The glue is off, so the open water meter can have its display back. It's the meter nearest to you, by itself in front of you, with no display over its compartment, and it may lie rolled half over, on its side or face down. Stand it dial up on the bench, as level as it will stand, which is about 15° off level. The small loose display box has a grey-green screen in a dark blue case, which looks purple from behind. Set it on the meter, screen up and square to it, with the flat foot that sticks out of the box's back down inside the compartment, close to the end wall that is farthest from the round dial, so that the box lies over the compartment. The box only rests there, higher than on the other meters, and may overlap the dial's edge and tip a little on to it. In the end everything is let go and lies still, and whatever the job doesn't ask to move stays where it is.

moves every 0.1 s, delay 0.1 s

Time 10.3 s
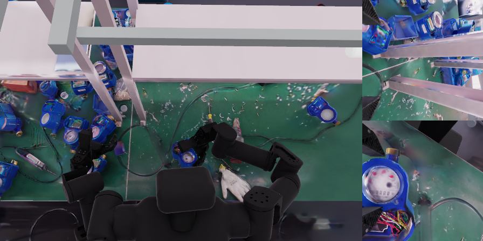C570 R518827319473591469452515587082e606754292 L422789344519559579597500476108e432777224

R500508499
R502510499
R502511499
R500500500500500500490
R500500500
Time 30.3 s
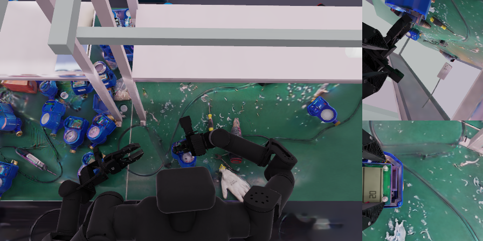C570 R511823334478596518592515536069e601755295 L463788323586501552475414544039e406762221

R500500500
R500500500
hold
hold
hold
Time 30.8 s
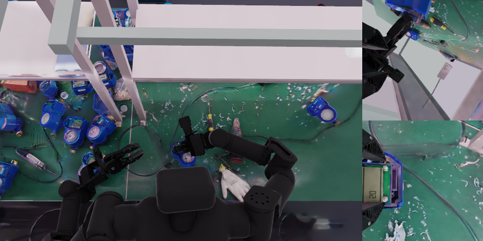C570 R511823334478596518592515536069e601754296 L463788323586501552475414544040e406762221

hold
R500501500500500501522
R500501500500500501522
R502500500500501500520
R501500501500500500509
hold
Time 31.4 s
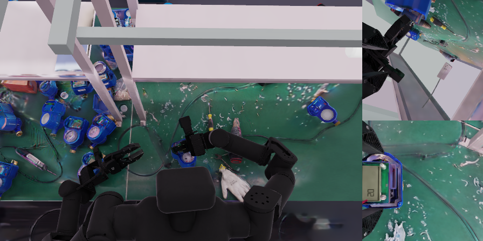C570 R511823334477596518592515536090e601754296 L463788323586501552475414544040e406762221

hold
hold
hold
R502481501
R505463501
R504454501
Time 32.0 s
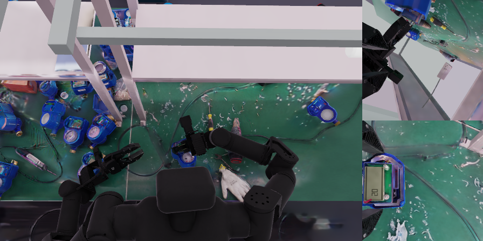C570 R512816334477596517592515536090e602751297 L463788323586501552475414544040e406762221

R504455498
R504455496501500500506
R504455496502500500506e511472512
R501473499502500500505e508477510
R501491501
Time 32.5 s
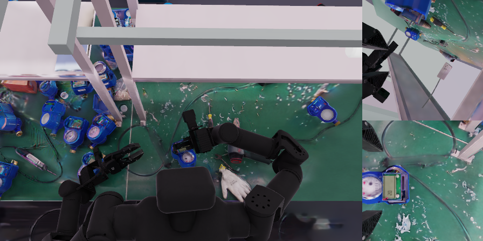C570 R513797332477596518592515536095e606744300 L463788323586501552475414544040e406762221

hold
hold
hold
hold
hold
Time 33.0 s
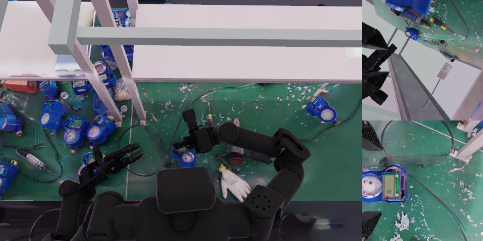C570 R514796332478596519592514536096e607741302 L463788323586501552475414544040e406762221

hold
hold
hold
hold
hold
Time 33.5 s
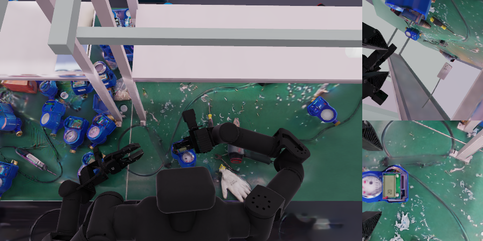C570 R514796332478596519592514536096e607741302 L463788323586501552475414544040e406762221

hold
hold
hold
hold
hold
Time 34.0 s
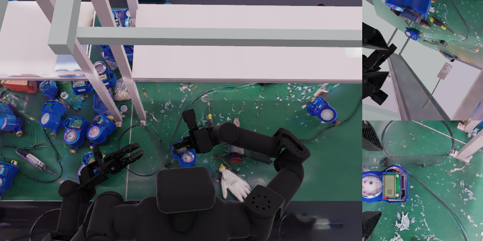C570 R514796332478596519592514536096e607741302 L463788323586501552475414544040e406762221

done
